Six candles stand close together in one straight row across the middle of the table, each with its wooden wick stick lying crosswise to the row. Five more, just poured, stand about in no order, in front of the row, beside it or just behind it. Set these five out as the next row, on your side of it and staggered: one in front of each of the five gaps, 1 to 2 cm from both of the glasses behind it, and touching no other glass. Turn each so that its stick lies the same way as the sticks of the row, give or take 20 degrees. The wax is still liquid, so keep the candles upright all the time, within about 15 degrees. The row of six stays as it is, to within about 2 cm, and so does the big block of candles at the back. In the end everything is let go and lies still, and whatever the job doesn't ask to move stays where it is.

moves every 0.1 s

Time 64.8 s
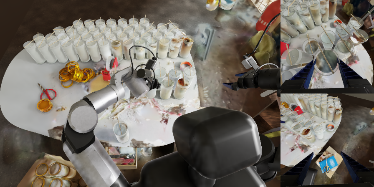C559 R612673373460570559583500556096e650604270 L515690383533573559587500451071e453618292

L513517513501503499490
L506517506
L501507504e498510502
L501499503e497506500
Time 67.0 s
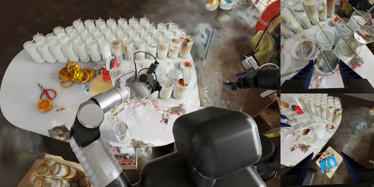C559 R612673373460570559583500556096e650604270 L518699385535572560586500449071e456625296

L499503499
L499503499
L499503499
L499502499
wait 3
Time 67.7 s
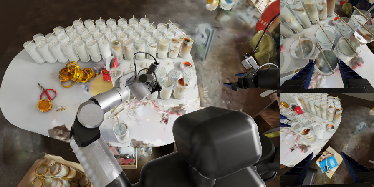C559 R612673373460570559583500556096e650604270 L518699385535572560586500449071e456625296

L500500500500500500514
L500500500500500500511
L500490499500500500507
L499480499
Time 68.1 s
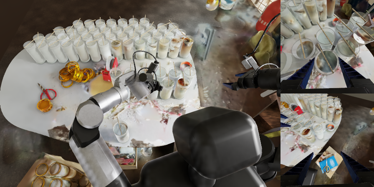C559 R612673373460570559583500556096e650604270 L518696385536572560586500449081e455623295

L500459499
L499445498
L492447490500501501514
L486460479499501501514
